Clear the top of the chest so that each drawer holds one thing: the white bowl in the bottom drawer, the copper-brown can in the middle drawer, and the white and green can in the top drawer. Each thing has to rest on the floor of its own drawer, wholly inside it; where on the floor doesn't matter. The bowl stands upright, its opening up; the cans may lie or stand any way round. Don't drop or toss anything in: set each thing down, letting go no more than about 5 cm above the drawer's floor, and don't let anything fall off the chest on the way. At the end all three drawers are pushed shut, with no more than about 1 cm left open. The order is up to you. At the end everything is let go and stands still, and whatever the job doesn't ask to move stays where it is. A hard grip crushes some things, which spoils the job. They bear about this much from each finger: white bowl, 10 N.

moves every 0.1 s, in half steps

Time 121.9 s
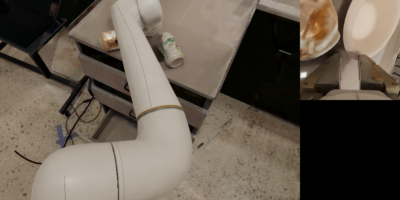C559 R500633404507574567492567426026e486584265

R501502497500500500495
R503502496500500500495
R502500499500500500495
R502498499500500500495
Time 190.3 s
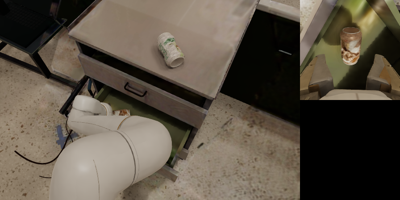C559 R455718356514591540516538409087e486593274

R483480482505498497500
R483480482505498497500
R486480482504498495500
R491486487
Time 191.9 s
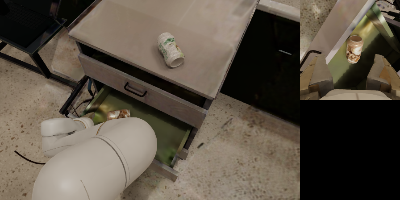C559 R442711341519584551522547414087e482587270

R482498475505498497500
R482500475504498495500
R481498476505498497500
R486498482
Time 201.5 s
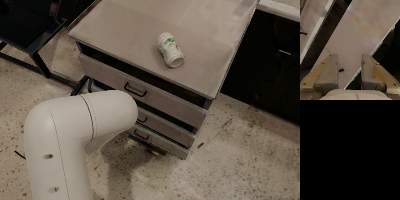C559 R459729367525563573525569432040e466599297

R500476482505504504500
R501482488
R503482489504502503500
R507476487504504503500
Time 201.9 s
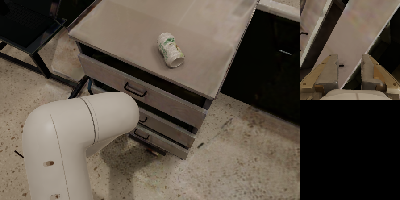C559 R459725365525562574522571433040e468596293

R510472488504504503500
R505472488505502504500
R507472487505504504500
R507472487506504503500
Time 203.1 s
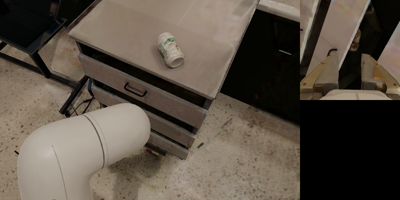C559 R463710358525557578512578439040e475587279

R510472493505502504500
R511472492505502504500
R511472492505504504500
R509482495
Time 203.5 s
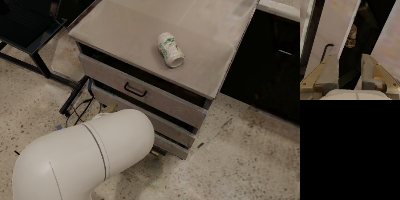C559 R465705357525556579509580441040e476583273

R507482496502502504500
R510476493505502504500
R511470492505504504500
R511472492504504503500
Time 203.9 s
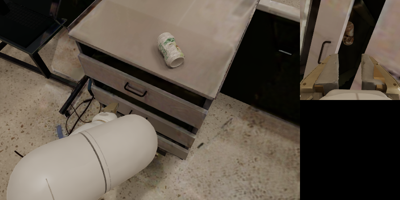C559 R467700356525555580505582443040e478581268

R511472494505502504500
R512472493505504504500
R512472493505504504500
R510472493505502504500
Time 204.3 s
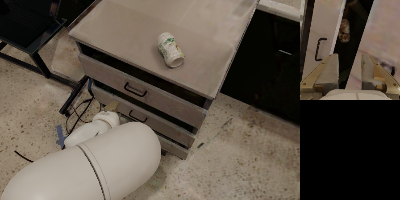C559 R469695354525553581502583445040e479578263

R508480494
R509480495504502503500
R510478493505504504500
R511472492505504504500
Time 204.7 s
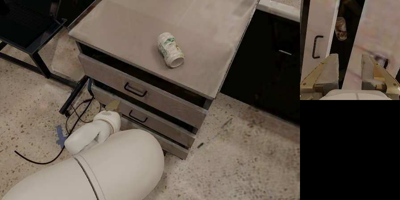C559 R470690353525551582499585447040e479575258

R511472492504504503500
R512472493505504504500
R510472493505502504500
R511472492505502504500
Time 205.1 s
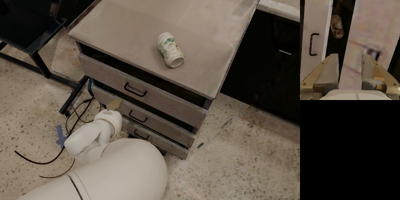C559 R472685352525550583495586450040e480573252

R511472492505504504500
R511482494
R512484501504502503500
R516480505505502504500
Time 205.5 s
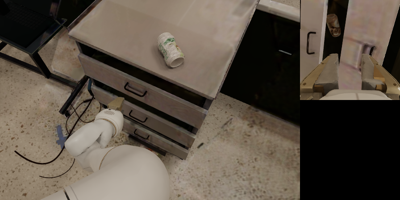C559 R474681351525548584493587452040e480571247

R521476509505504504500
R522476511505504504500
R521476509505504504500
R523476508505504504500
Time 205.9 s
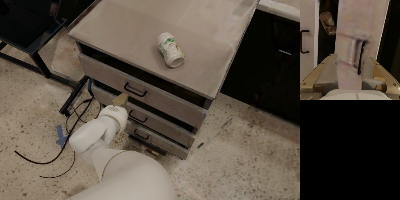C559 R478677353526547584489588454040e481570244

R521476509505504504500
R515482508504504503500
R511492512
R510500515
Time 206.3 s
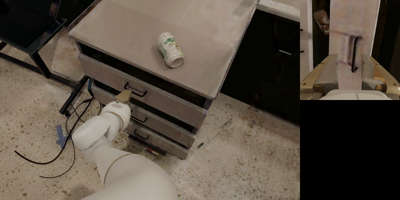C559 R481674355527546585487589456040e481570242

R511504517
R508506516
R506506515
R505504513
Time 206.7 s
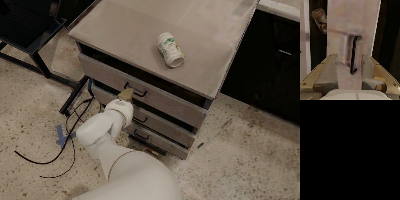C559 R483675358527546585487589456040e482571244

R505504513
R504504512
R501504511
R501502511
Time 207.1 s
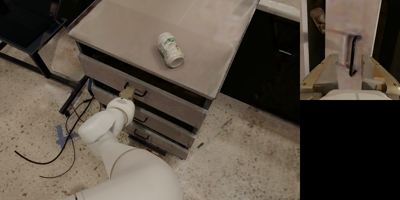C559 R484675360527546585487589456040e482572246

R503502510e509508504
R503502510e509508504
R506504508
R505504509
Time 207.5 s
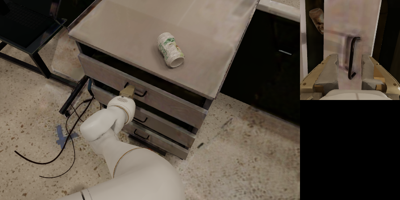C559 R485676361526546585487589456040e483573246

R507504510
R507502510
R505502509
R503502510
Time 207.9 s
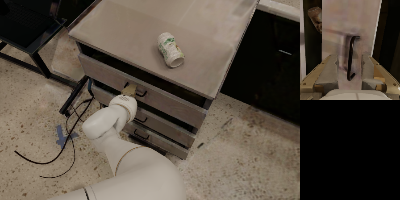C559 R486676363527546585487589456040e484573247

R501502506
R499502503
hold
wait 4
R499500503500500500460
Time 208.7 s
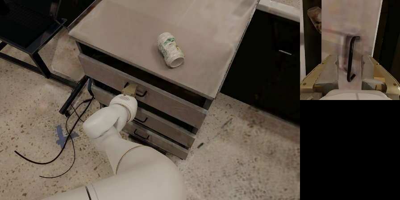C559 R486676363527546585487589456032e484574248

R501500502500500500460
R500500500500500500476
R500500500500500500495
hold
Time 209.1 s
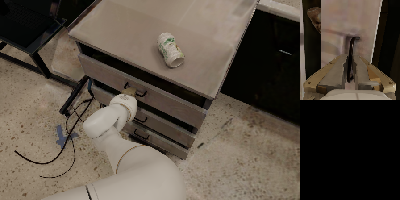C559 R486676363527546585487589456004e484573248

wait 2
R497500495
R493500488
R489500479
R486500474
R485500472
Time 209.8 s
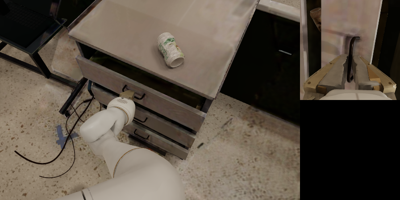C559 R484676360527546585487589456004e483573246

R485500472
R485500472
R485500472
R484500470
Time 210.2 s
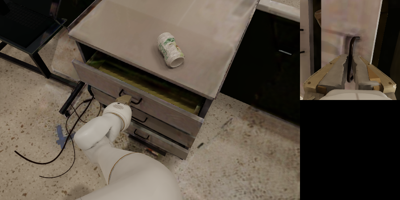C559 R481676354527546585487589456004e483571244

R488500477
R488500477
R487500475
R485500472
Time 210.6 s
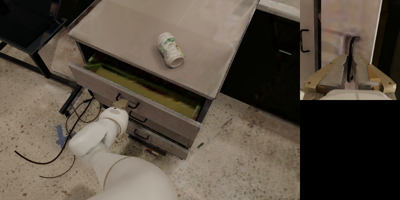C559 R479676350527546585486589456004e482570241

R485500472
R485500472
R485500472
R485500472
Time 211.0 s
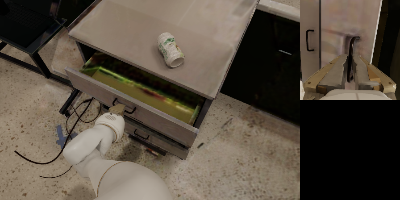C559 R476676345527546585486589456004e481569239

R488500477
R488500477
R487500475
R485500472
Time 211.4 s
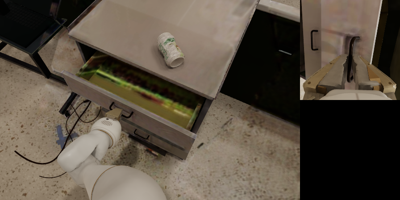C559 R473676340527546585486589456004e480568236

R485500472
R485500472
R486500474
R486500474
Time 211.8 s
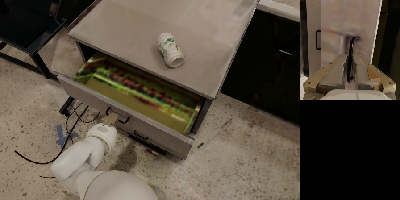C559 R470676335527546585486589456004e478567234

R488500477
R490498481
R490500481
R490500481
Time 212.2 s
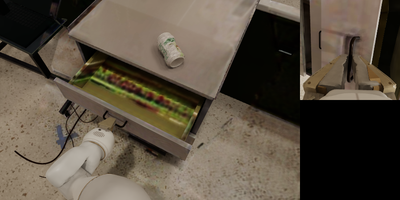C559 R468676331527546585486589456003e477566232

R491498482
R492498484
R492500486
R493500488
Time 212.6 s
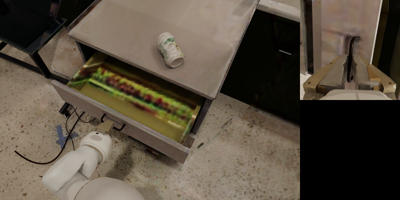C559 R467676328527546585486589456004e476566230

R494498489
R494498489
R494500489
R495500491
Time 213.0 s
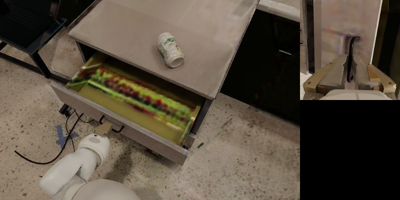C559 R466676327527546585486589456004e476566229

R495498491
R494498489
R494498489
R495498491
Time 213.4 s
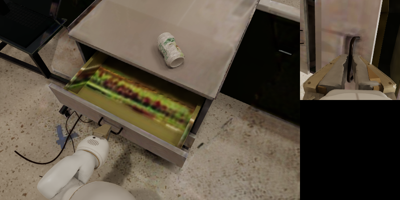C559 R465676325527546585486589456003e475565228

R495498491
R494498489
R494498489
R497498495
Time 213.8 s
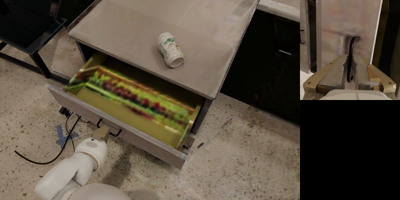C559 R464676323527546585486589456003e475565227

hold
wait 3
R497498495502500499540
R498496492502500499540
R500496491500500500540
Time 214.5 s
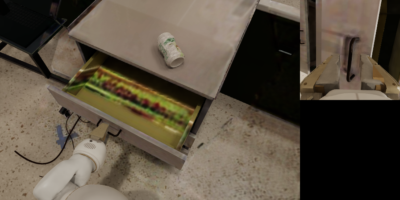C559 R463676322526545585487589457040e474565226

R502496492498500501540
R500490487498500501540
R500482482499500498538
R498478483498498496521
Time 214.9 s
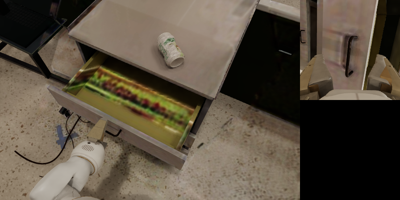C559 R462673320525546585488589455095e472563220

R498478483498496496508
R500476482498498496500
R499476480498498496500
R497476481498498496500
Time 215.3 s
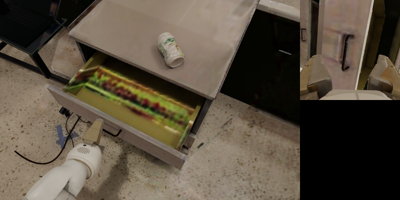C559 R461669316524547585492588453099e468561210

R500478482
R501474493497496495500
R503472501494490489500
R505468504495492491500
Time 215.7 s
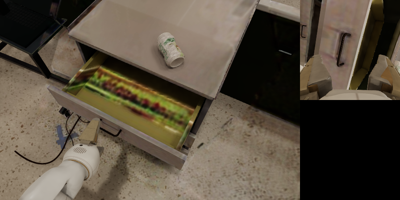C559 R460664314522549584500587450099e464560200

R502468504494492492500
R502468504494492492500
R507468505496494493500
R509470509496494493500
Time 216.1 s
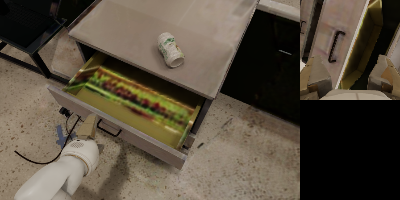C559 R460658315520552583510584446099e462559192

R509470509494492492500
R508470507494492492500
R511470508494494494500
R512472510494492494500
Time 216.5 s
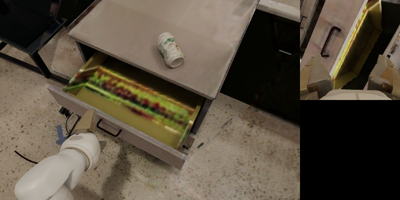C559 R461653317517555582520579443099e461559187

R512472510495492491500
R515472510495494491500
R513472511494492494500
R515472510494492494500
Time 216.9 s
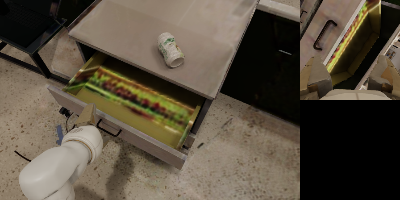C559 R463648319515558580530575441099e461560185

R510482506
R511484508496496497500
R515480510494494494500
R518476513494494494500
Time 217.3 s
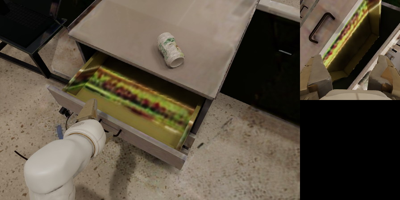C559 R466644320514560579537571440099e461560184

R518478513494492494500
R519478515494494494500
R515484510495496496500
R516484512495494496500
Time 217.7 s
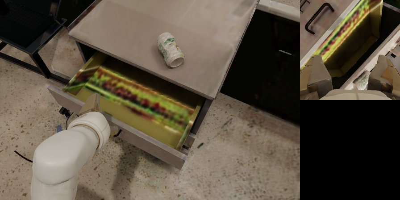C559 R469640322513562577544566439099e462560184

R516482514494492494500
R517480516495492496500
R517482516494492494500
R517482516494494494500
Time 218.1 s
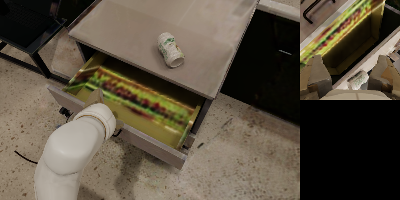C559 R472636325512565575552560440099e464560185

R517482516494494494500
R517482516494492494500
R519482515494492494500
R519482515494492494500
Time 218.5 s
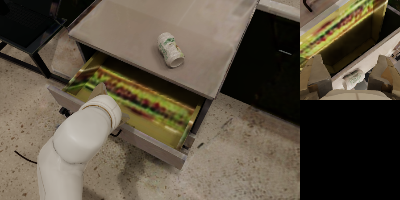C559 R476632327511567573560554441099e466560187

R517482516494492494500
R517482516494494494500
R520482516494492492500
R518484517494492492500
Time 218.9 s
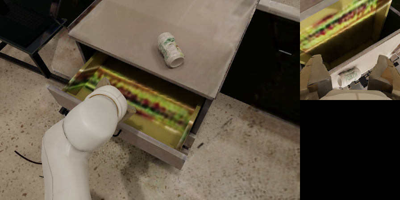C559 R480628330511570570567547443099e468560189

R518484517494492494500
R517484516494492494500
R520484516494494494500
R518486517494492492500
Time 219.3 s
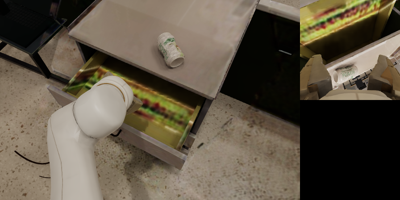C559 R484625333511572568574540446099e470560193

R518488517494490492500
R518488517494492492500
R521486518494492492500
R519488519493492495500
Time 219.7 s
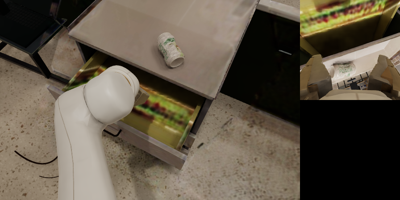C559 R487622336511575565580532449099e472560197

R521490518493492495500
R520492521494490492500
R520492521494492492500
R519492519494492492500
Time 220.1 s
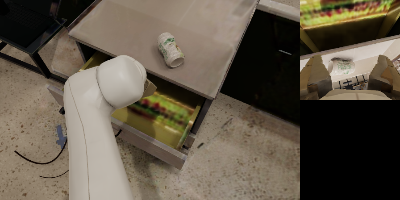C559 R492619339512577562585524454099e475561202

R520492521496488493500
R520494521497484495500
R523494522497484495500
R525494521499486494500
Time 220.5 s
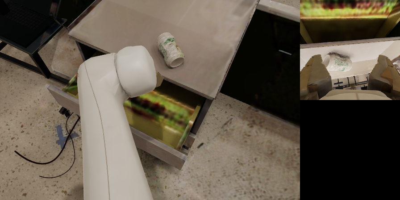C559 R495617343509578562592518465099e476561206

R516498512499492498500
R516498514499492498500
R523498517499486494500
R526500520499484494500
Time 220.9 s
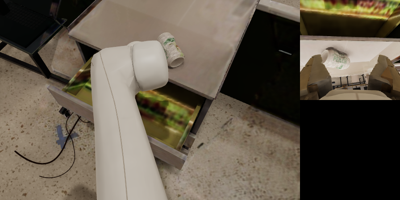C559 R498616346506578562596514474099e478562210

R526498520498486496500
R518500513499492498500
R518502513498492496500
R523500517500488496500
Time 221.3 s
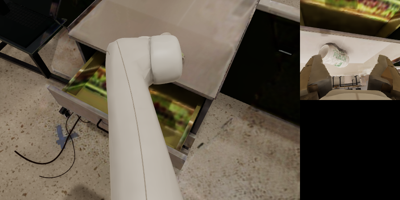C559 R502616350502578562598510484099e480563214

R526502520500486496500
R526502520497486495500
R519504515498492496500
R517504516499490498500
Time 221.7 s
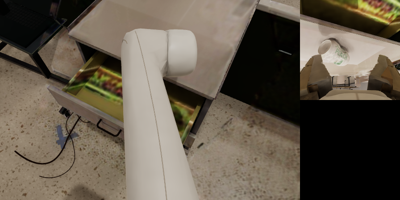C559 R505616353499579562600506494099e482564219

R521502518500486496500
R527506522499486494500
R526506520497486495500
R522506516499490498500
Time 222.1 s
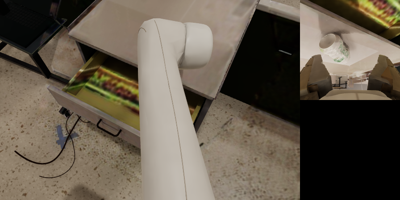C559 R509616357496579561600501505099e485567224

R519506515499492498500
R519504515498490496500
R518504517498490496500
R519506515498490496500
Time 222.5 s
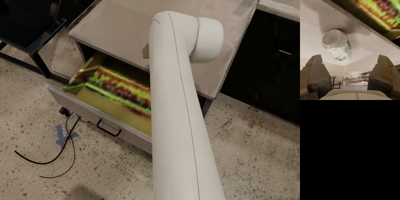C559 R512616360493580560599498514099e487569228

R518506513498490496500
R517504511499494498500
R514504509499496498500
R513504507499494498500
